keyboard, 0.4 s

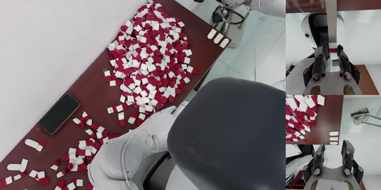R 296 1072 631, -12 99 8, 62 1 78, 56. L 153 1183 172, 9 99 -7, 64 0 77, 25. Camera 1192, 0 96 28, 100 0 0

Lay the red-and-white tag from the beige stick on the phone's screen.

R> w1 L> d3 s2 e1 x18
